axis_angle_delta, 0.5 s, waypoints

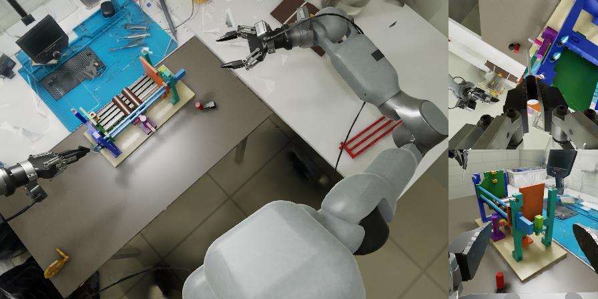R 528 -235 212, 39 90 -17, 92 -40 0, 80. L 483 209 217, 7 -82 -57, 75 42 -50, 10. Camera 98 34 1074, 22 -14 -96, -55 -84 0

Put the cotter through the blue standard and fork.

right position: 0.0 0.0 0.0; gripper: 8.0
left position: 1.8 -2.3 0.6; rotation: 0.67 -0.54 -0.51 30.5; gripper: 0.0
